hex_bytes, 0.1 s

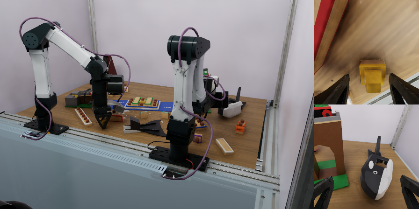R 260 391 1080, 50 16 85, 86 -14 -48, 89. L -237 482 1003, -1 100 1, 38 2 -92, 54. Camera 503, 0 37 93, 100 0 0

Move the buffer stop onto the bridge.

8008008008008008000007FD805803800800800665
